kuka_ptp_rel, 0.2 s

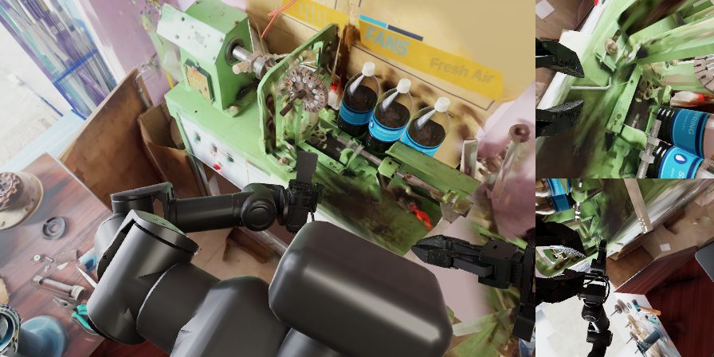R joints -19 -51 2 -127 117 -79 -44, 346 -119 362, 2 84 -54, -80 34 49, 26. L joints -21 42 -51 -114 82 13 73, 475 173 156, 68 15 -71, 27 -96 5, 38. Camera -17 32 1067, 43 24 -87, 49 -87 0

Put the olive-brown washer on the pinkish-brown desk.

R: GRIP(25.9)
L: PTP_REL {A1 -1.12, A2 1.24, A3 0.23, A4 -2.53, A5 2.30, A6 0.55, A7 2.28}
L: GRIP(39.1)
